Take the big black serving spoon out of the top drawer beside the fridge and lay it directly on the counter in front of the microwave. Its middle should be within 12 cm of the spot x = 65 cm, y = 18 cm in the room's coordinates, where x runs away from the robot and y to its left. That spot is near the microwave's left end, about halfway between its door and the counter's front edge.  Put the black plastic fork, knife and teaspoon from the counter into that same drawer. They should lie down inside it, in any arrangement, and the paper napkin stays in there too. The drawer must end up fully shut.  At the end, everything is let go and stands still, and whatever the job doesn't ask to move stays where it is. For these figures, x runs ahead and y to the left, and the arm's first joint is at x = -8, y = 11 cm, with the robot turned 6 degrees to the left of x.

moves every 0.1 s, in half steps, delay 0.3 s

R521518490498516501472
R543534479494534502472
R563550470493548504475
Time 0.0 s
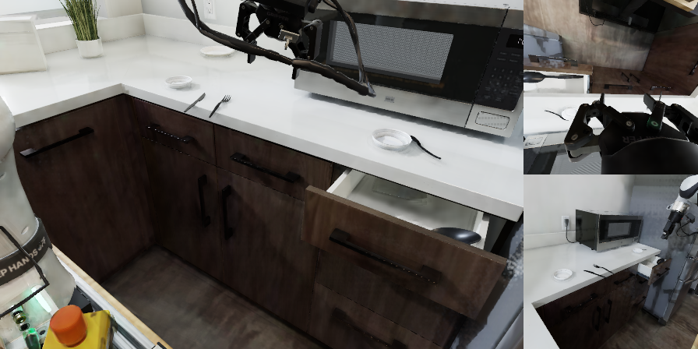C533 R505549417492597523412482544087e413455338

R575560465493554504486
R581564465493556504500
R582564467493558504500
R582560470493558504500
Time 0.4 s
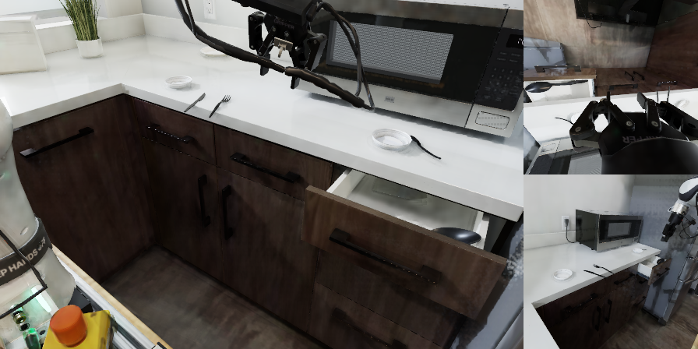C533 R509553414494597522420482557061e415455340

R584558473493558504500
R586554474493560504500
R589554475493560504500
R591554475493560504500
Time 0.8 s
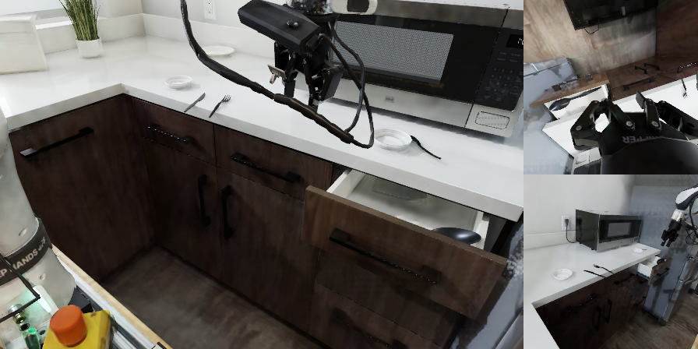C533 R519562408498598518440484578059e420455346

R591556475493558504500
R593558473491558505500
R593558473491558505500
R594558472493560504500
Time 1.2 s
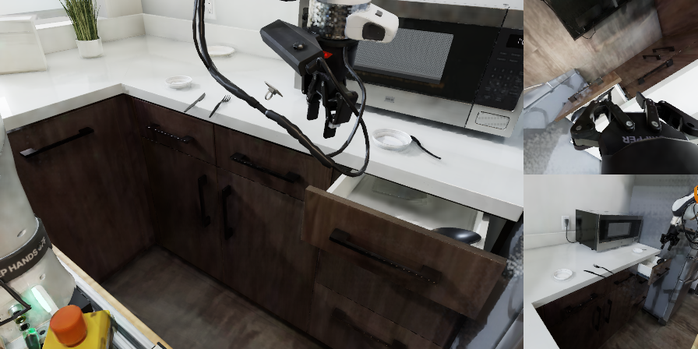C533 R529571403501599515465486593059e427457353

R594558472493560504500
R594558472493560504500
R596560471491558502500
R597560472491558502500
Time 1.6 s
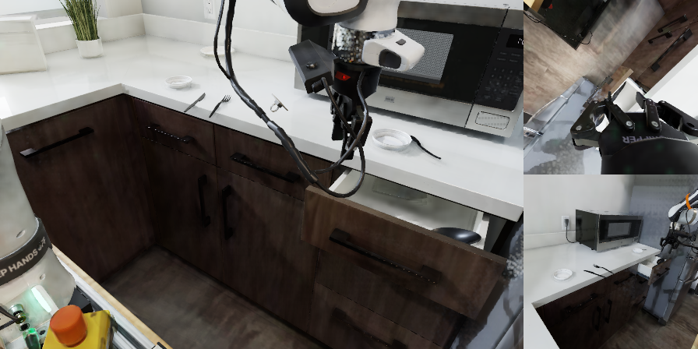C533 R539579397501599510494490599059e436461360

R596560471490558503500
R596562471490560503500
R593564471490560503500
R580574477493548504500
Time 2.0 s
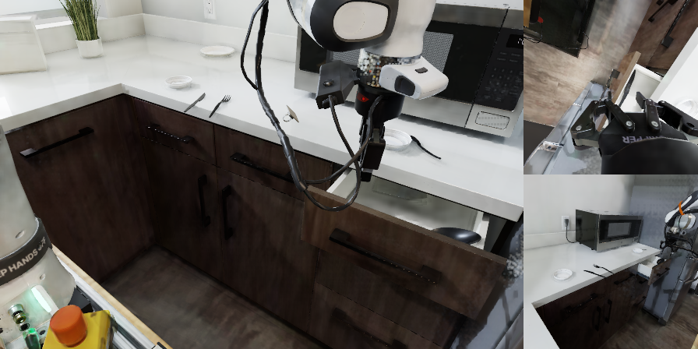C533 R550588392501600506523494597059e445467367

R567584483494538505500
R556588486495528504500
R544586494497520503500
R534582500498512501500
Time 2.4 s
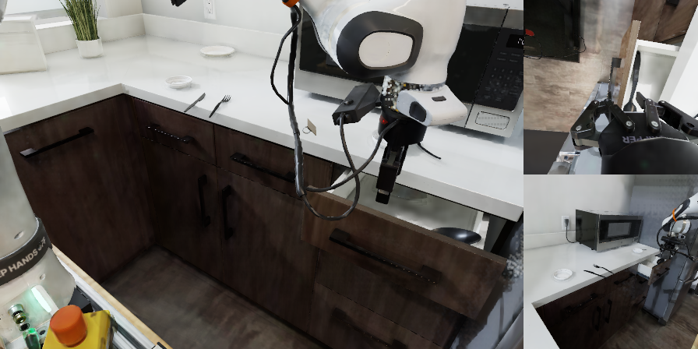C533 R560597387502600501548498588059e454475374

R528564505500506500500
R524546506
R520526504
R516510500503504497500
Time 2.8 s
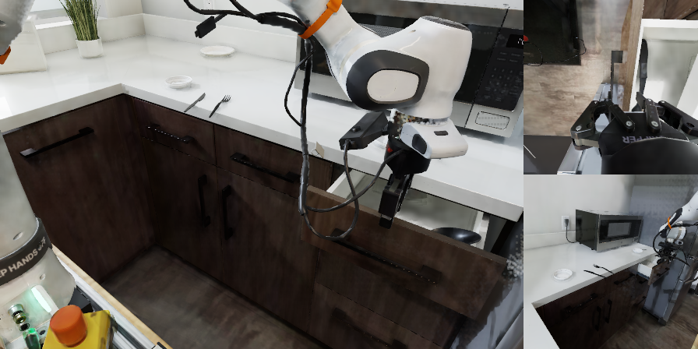C533 R563610385499600498555502583059e461484378

R509502492506504498500
R504500486506504498500
R486500465
R466500445
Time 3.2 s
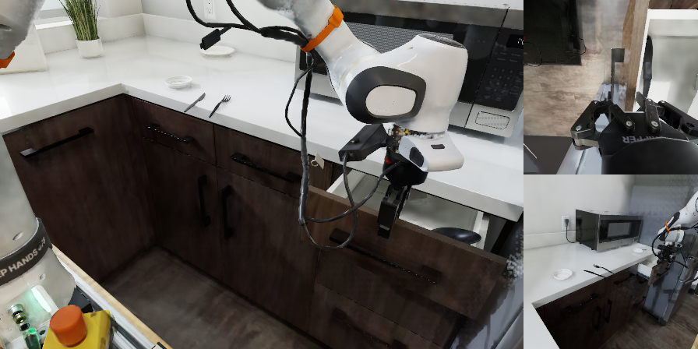C533 R564615384499600498556503583059e463487379

R451498434
R437496417
R428494403
R423494397
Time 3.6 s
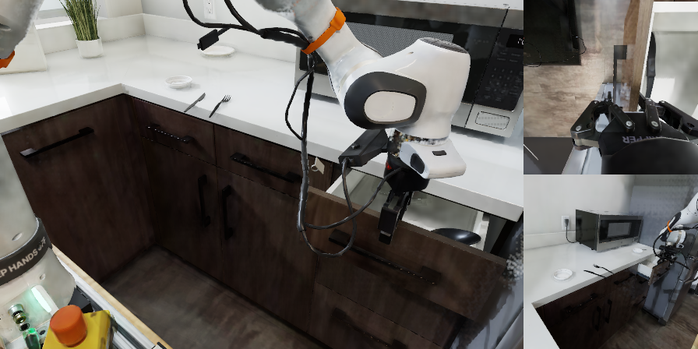C533 R563615381500600498557501582059e463485378

R423494395
R425494396
R426494398
R436494413
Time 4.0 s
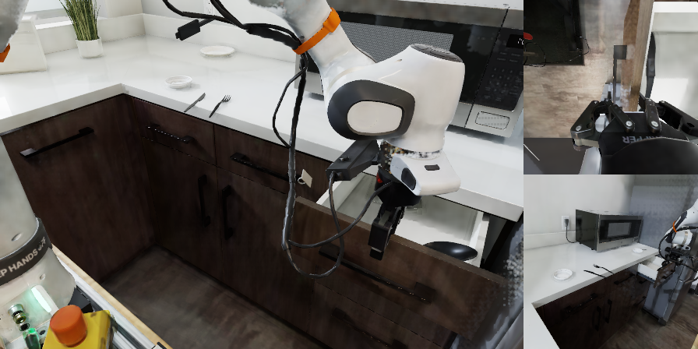C533 R556615370500600499557501582059e460480374

R445494426
R467456458493498498500
R484420482484496500500
R502416524476496499500
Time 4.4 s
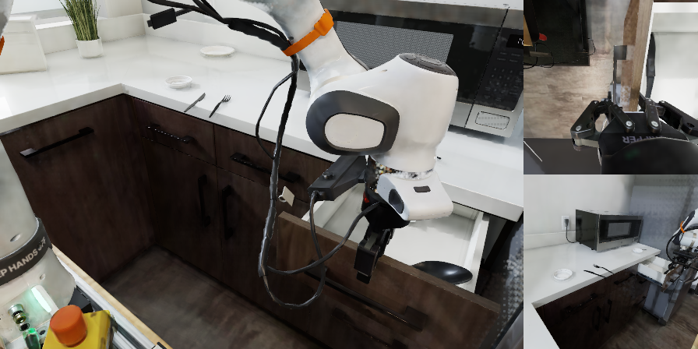C533 R547615358499600499558501582059e457475369

R509430563474498504500
R513454581474500504500
R522478578471500503489
R528492563471502503489
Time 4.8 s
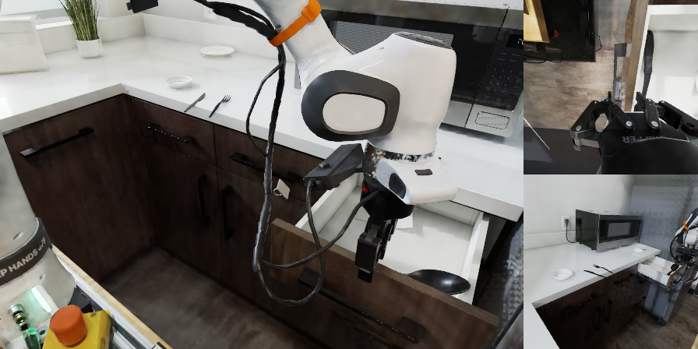C533 R546608355500600491556508583059e452472369

R530502548471502503491
R533506535474502504500
R532504525477502504500
R526500512481502503500
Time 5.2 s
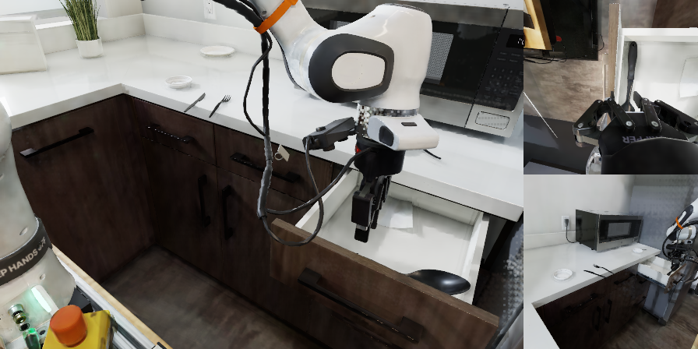C533 R547603369499598481554516582048e449472375

R525498508483502501500
R521496506486502502500
R518494509486502502500
R516494510487502500500
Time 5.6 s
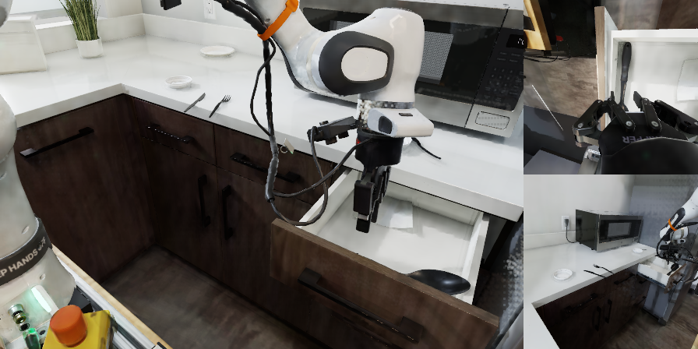C533 R549605375498596474554523581048e451477382

R516494510487500500500
R516494510487500500500
R514494507487502500500
R513494502488502502500
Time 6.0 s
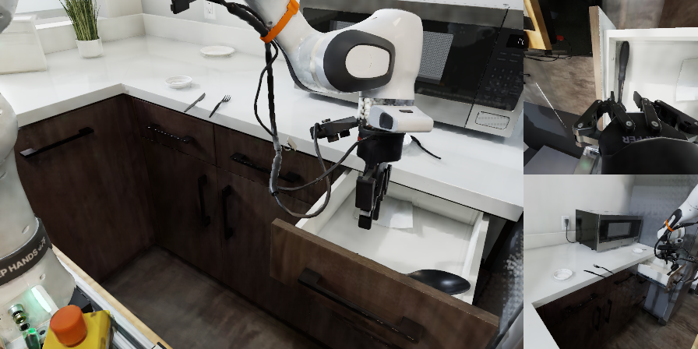C533 R551605377498595470554526580048e451479384

R512494498490502501500
R510494494493502501500
R509492492493502501500
R509492492493502501500
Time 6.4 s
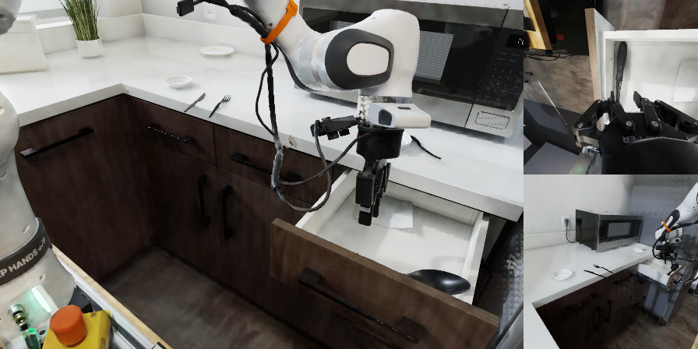C533 R551605380497595468554528580048e452480386

R508492494493502501500
R507494496494502500500
R506498498
hold
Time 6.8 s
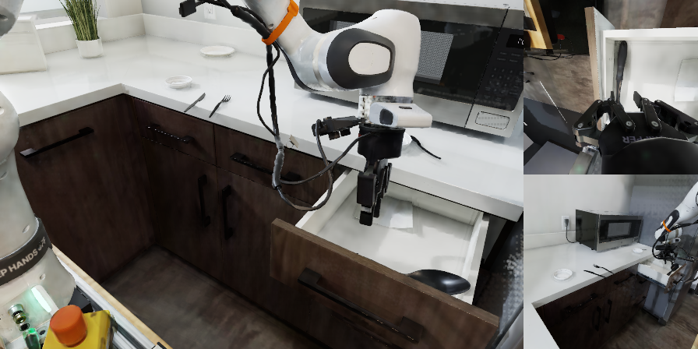C533 R552605379497594467554529579048e452481386

hold
hold
hold
hold
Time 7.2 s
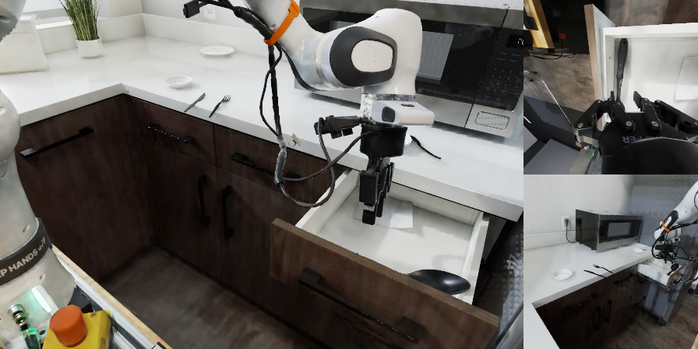C533 R553605379497594465554531578048e452482387

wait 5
R495528494501498502487
R491556487501498502487
R489584481501498502490
R491604477
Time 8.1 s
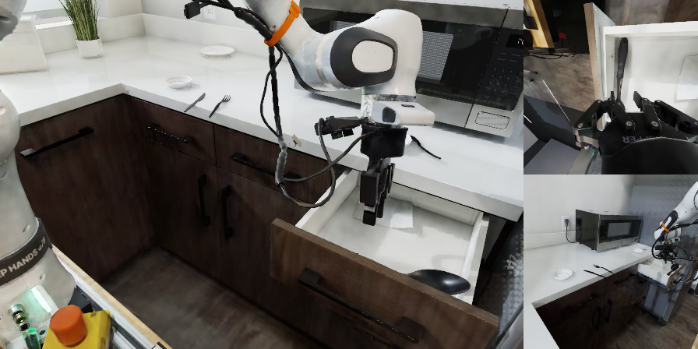C533 R553605379497593465555531578047e453483388

R494614474
R496610474506498498500
R500588479507498499500
R501568486507498499500
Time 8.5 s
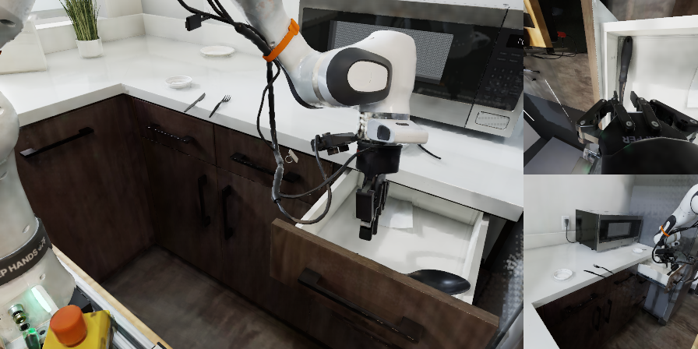C533 R551614375496592462554534577035e455486390

R502542496510498499500
R504524505510498499500
R503514510510496499465
R503512510510496499465
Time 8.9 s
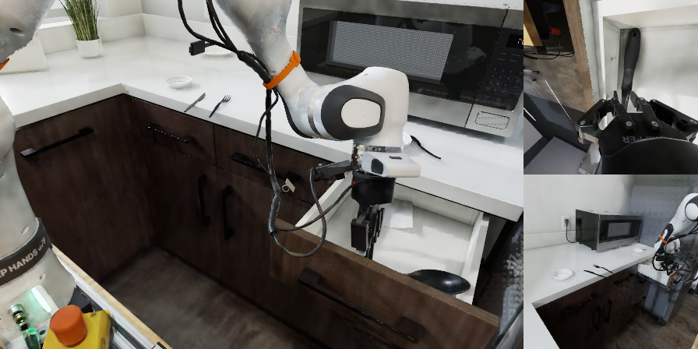C533 R550625371496592461554535576035e459492392

R503512510510496499468
R503512510510498499479
R502512509509498498483
R502512509507498499483
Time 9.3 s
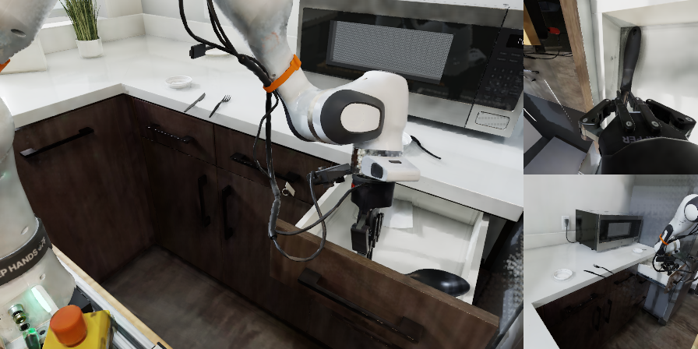C533 R550626370496592461554535577019e459493392

R501512507506498498483
R501512507506498498490
R501512507506498498490
R501512507
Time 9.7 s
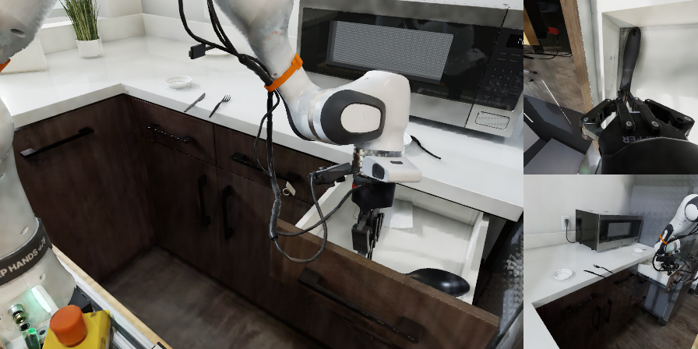C533 R551626371496593463554534577017e459493391

R501512507
R505480509
R510450512
R515404521
R518362527
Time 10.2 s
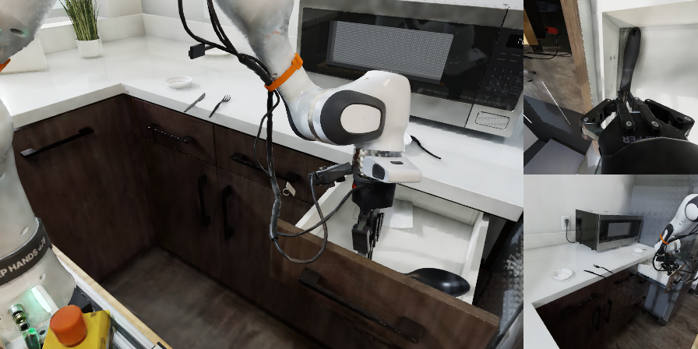C533 R551626371496593463554533578017e459492391

R517336538
R515326548
R514330556495500504490
R515338558493502504490
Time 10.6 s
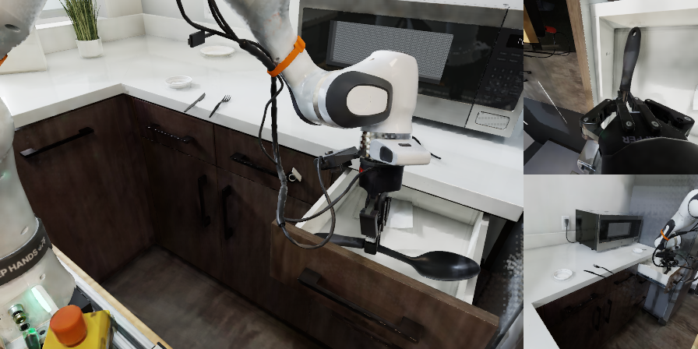C533 R555616375499594466554529579017e457488389

R515362548491502502490
R514384535491504502490
R507426515490506501490
R500456497488506502490
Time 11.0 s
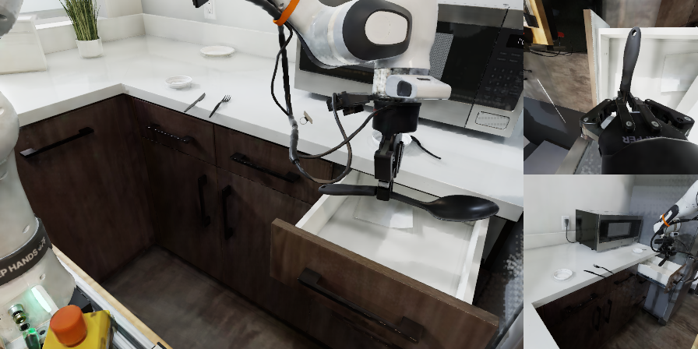C533 R558593385498595469552527581017e452481386

R497476487488506502490
R494484484487506500490
R497486484487506500490
R497486484489504499490
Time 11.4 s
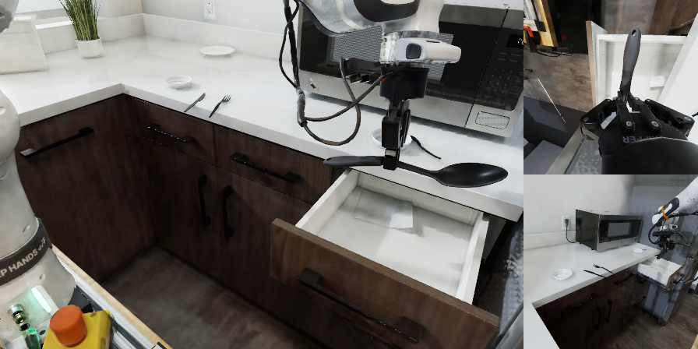C533 R560583391498595470552527581017e451479385

R498488488492504499490
R500492494494502500490
R500496497
hold
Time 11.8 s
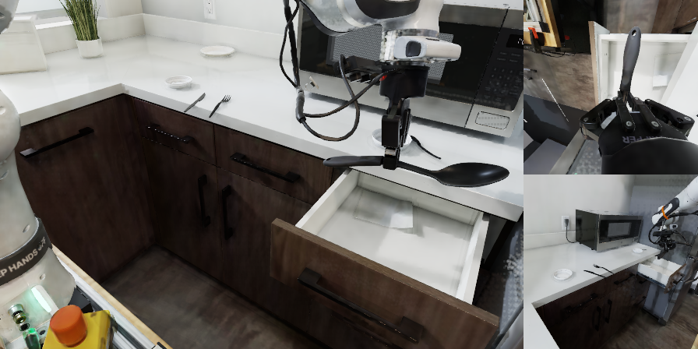C533 R560582389497594467553530580017e451479385

hold
hold
hold
hold
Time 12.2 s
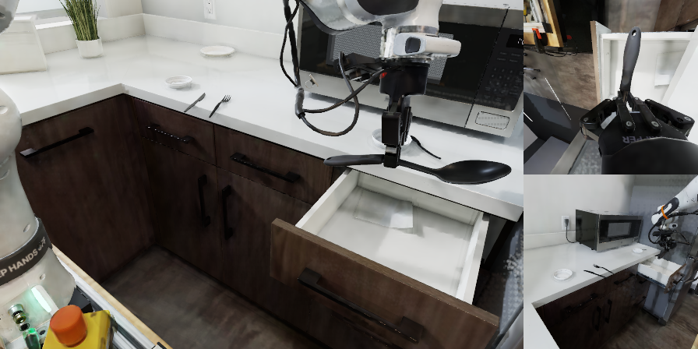C533 R559581389497594465554531578017e450479386

R491500529
R478500558506500500490
R468502583508502501490
R461504596510502502490
R458506602513502502490
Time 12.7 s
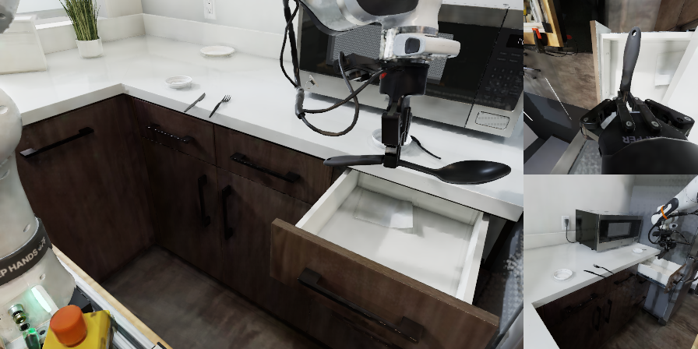C533 R559581390497593465554531578017e450480386

R459506600514504504490
R459504600515504503490
R461504599517504504490
R461504599517504504490
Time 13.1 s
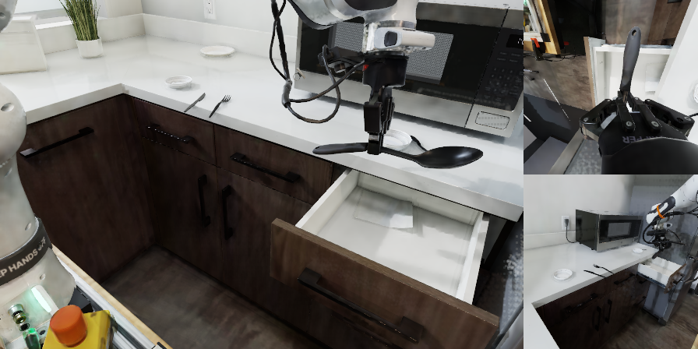C533 R554581402498594466554530579017e448480389

R459504600515504505490
R459504600514504504490
R461504602514504504490
R462506601514504504490
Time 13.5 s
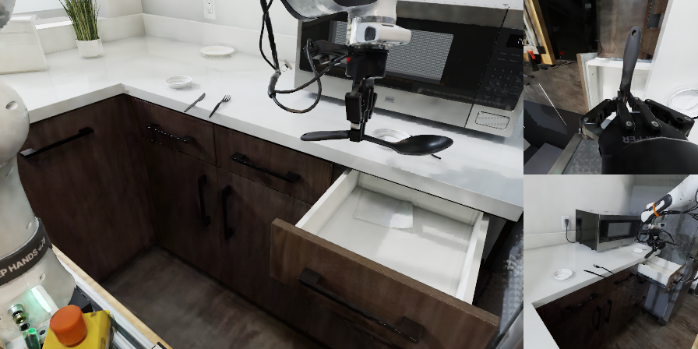C533 R549581416497596471554526580017e446480391

R463506602514504504490
R465506601514504504490
R463506602514504504490
R463504602514504504490
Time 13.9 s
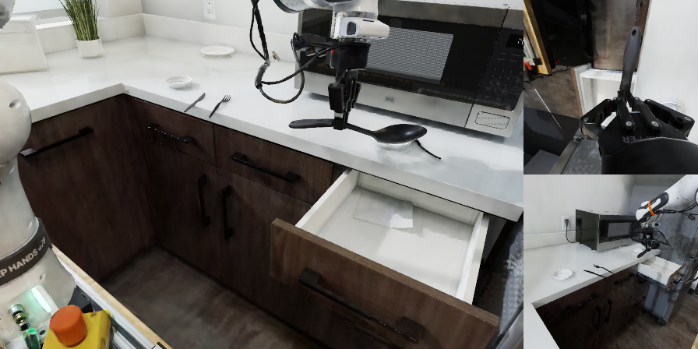C533 R543581430496597475554523581017e444481393

R463504602514504504490
R463504602514504504490
R465504601514504504490
R466504602512504505490
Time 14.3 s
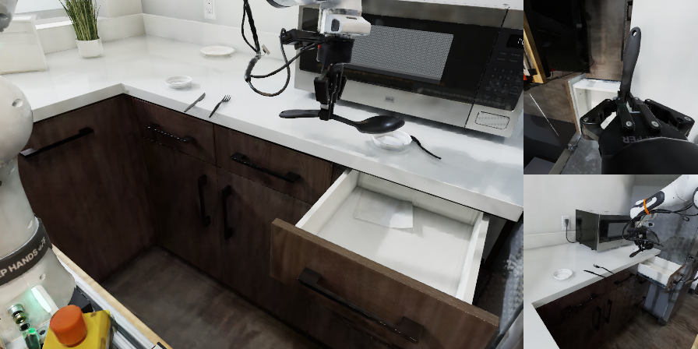C533 R538582444496598479555520581017e443483396

R466502602512504505490
R468502604514504504490
R468502604514504504490
R466506605514504504490
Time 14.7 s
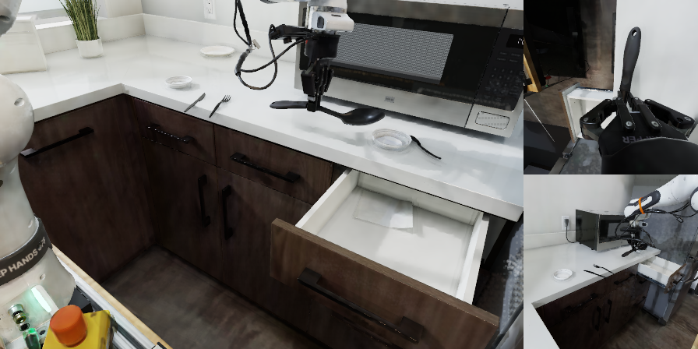C533 R532582458495599484555517582017e442486399

R466508605514504504490
R468508604514504504490
R473530591511504504490
R478550582510504505490
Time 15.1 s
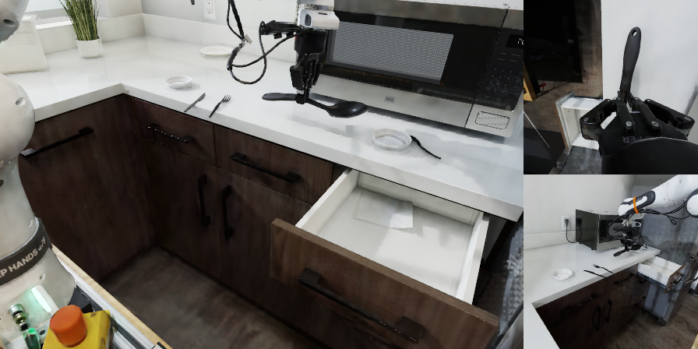C533 R527583472494599488556513582017e442490403

R483564570508504504490
R492562552508504504490
R500552540510504502490
R507528530511504501515
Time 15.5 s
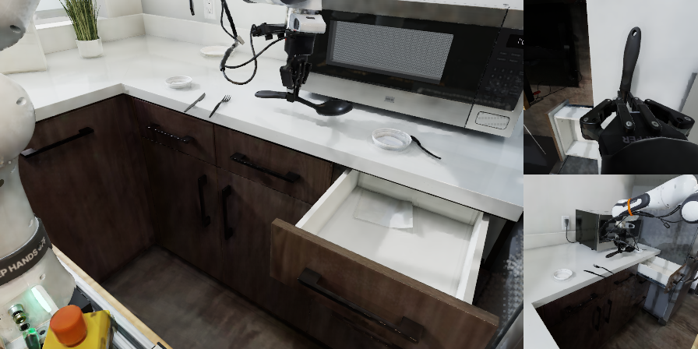C533 R522588483493599491556512582017e442495407

R508510525511504501515
R500500500500500500515
R500500500500500500507
hold
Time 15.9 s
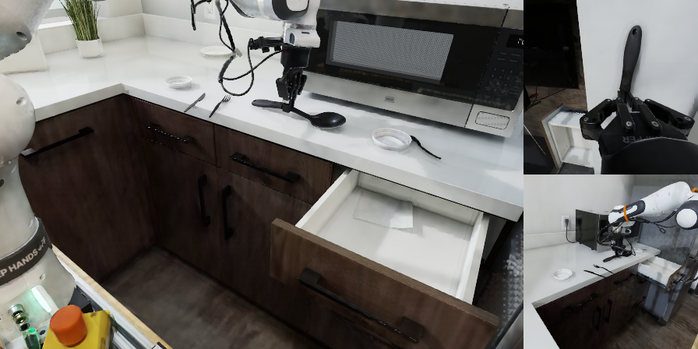C533 R520595486493599489556513582021e443500410

hold
hold
hold
R505472503
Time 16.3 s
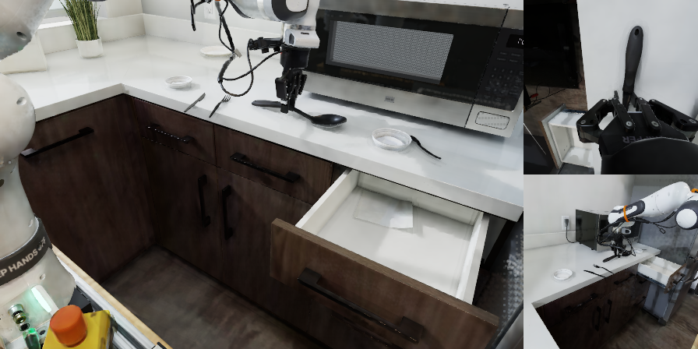C533 R520596486493599489555513582032e443500410

R508448509
R512418514
R511398517
R510420512
R508450506
R507480502
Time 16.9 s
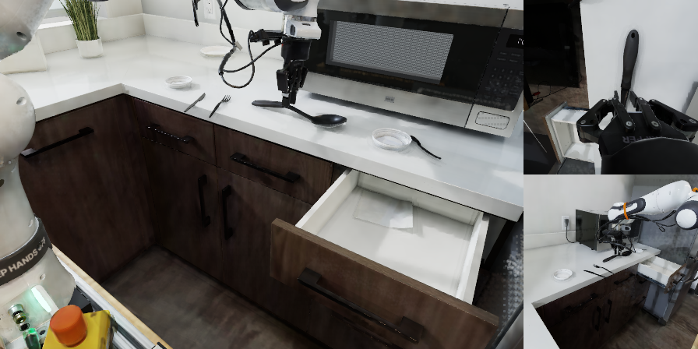C533 R520589487493599488555513582032e443500409

R504496499
hold
hold
hold
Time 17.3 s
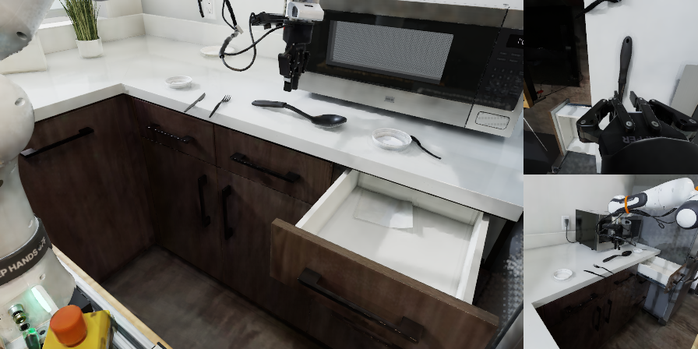C533 R521581488493599489555513583032e444500409

hold
R500500506
R498500504
hold
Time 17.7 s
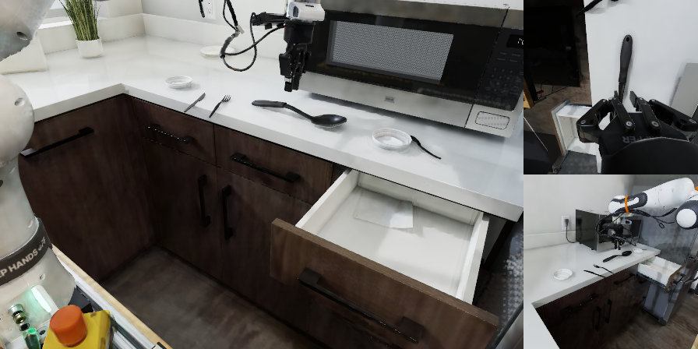C533 R522581488493599489556513582032e444500409

hold
R498504501500498500500e500500500
R496510498500490503500e503498497
R490520495501478504500e505494493
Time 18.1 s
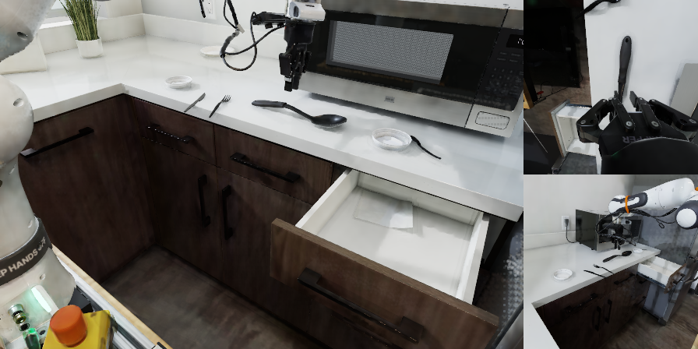C533 R521581488493599489556513582032e445500408

R481530493502462509500e507486489
R471536493505448512500e507478484
R458540497509434513500e506468476
R442538500510420515500e501456470
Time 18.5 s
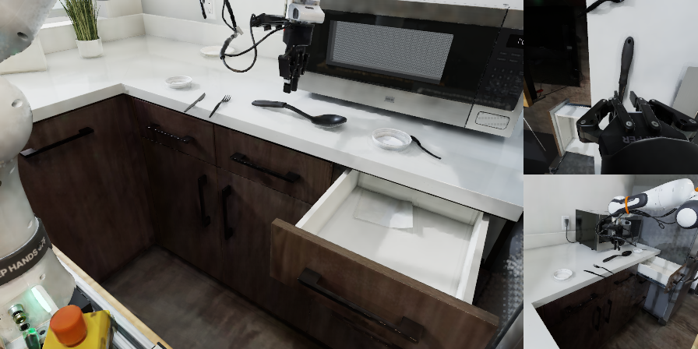C533 R520583488492599488551514585032e446500408

R423530505513408515500e497442466
R404518514514400514500e492432460
R389506521518392511500e488424455
R377494526521386509500e483420452
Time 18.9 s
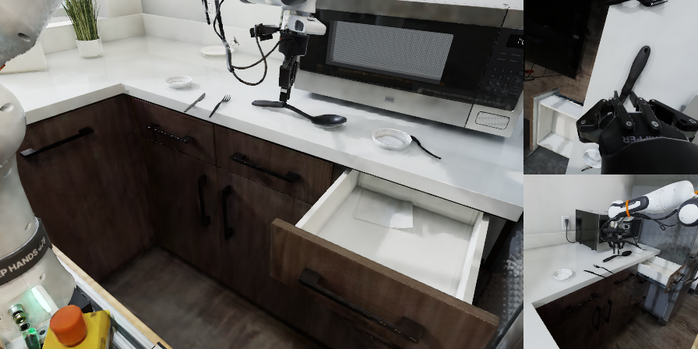C533 R516589489489599487521515597032e448500406

R369482528521382506500e480416449
R365474526520380502500e477418449
R366468525519382497500e474420448
R371466521518388493500e473426450
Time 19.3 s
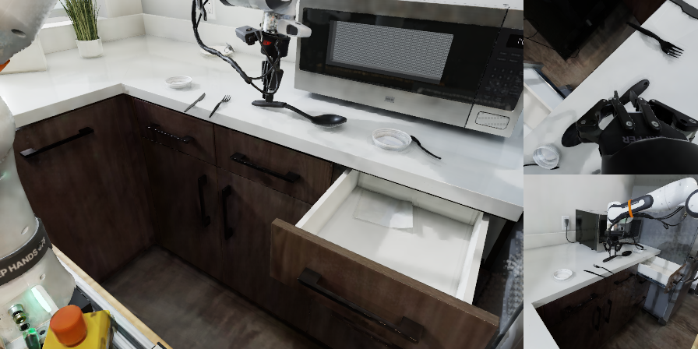C533 R503590495489599490470507595032e449495402

R380466516516398491500e473432452
R394472509512412490500e474438457
R412480501509428489500e476448463
R434492493506446492500e478458471
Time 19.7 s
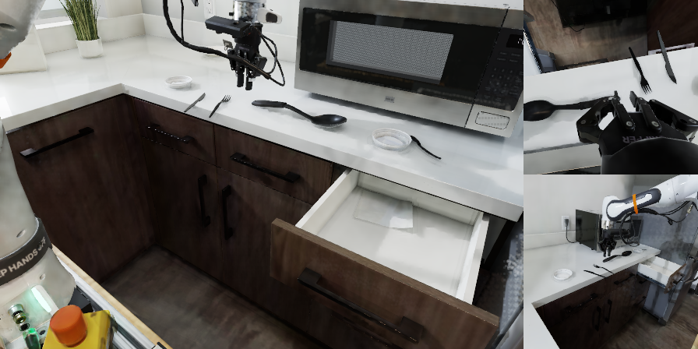C533 R486584503494600495425498566032e448488397

R453504488505464493500e481466477
R467512483502476496500
R473514481502482496500
R473514484500484497500
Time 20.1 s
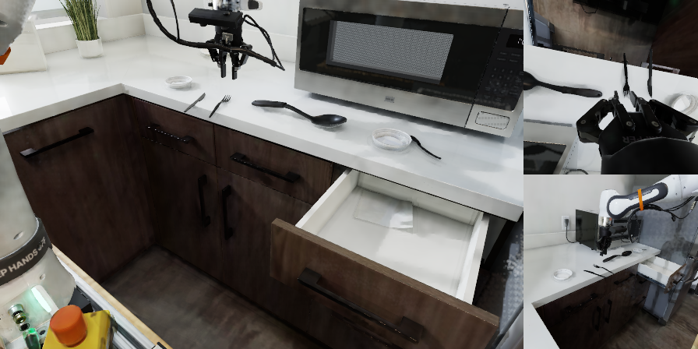C533 R477579506498600499409499540032e447483394

R471512485500486497500
R471512488500486497500
R473512484500490497500
R477516483499492498500
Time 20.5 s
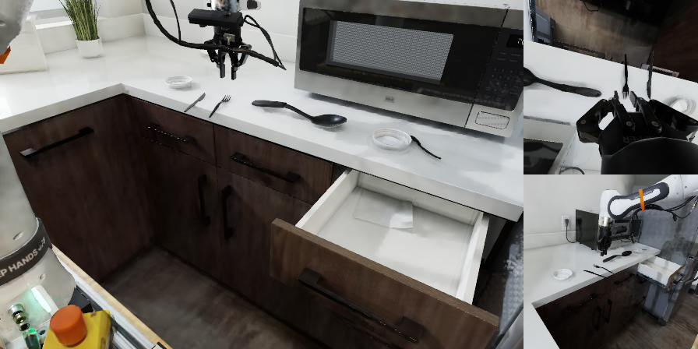C533 R476579505499600500407499537032e446482393

R483518483
R490516488
R498510494
R502504499
